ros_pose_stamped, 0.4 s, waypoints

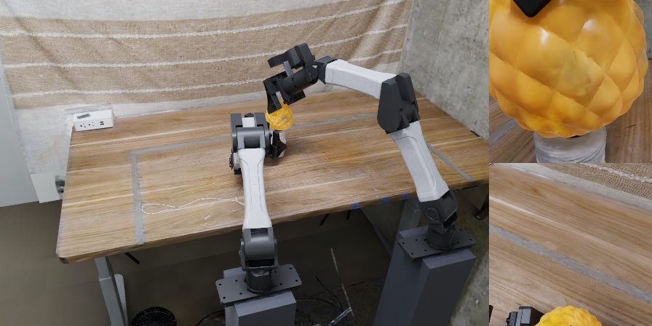R 537 14 179, 70 34 -62, 44 -90 1, 74. L 536 6 36, 44 -90 0, -90 -44 -1, 47. Camera -654 472 832, 79 -23 -57, -28 -96 0
right_pose: {position: {x: 0.5369, y: 0.0140, z: 0.1791}, orientation: {x: -0.877, y: -0.205, z: -0.424, w: 0.096}}
right_gripper: {position: 0.0740}
left_pose: {position: {x: 0.5358, y: 0.0064, z: 0.0361}, orientation: {x: 0.597, y: -0.377, z: 0.602, w: 0.374}}
left_gripper: {position: 0.0472}

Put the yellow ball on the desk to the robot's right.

right_pose: {position: {x: 0.5355, y: 0.0139, z: 0.1777}, orientation: {x: -0.879, y: -0.206, z: -0.420, w: 0.095}}
right_gripper: {position: 0.0521}
left_pose: {position: {x: 0.5359, y: 0.0064, z: 0.0362}, orientation: {x: 0.596, y: -0.378, z: 0.602, w: 0.373}}
left_gripper: {position: 0.0403}
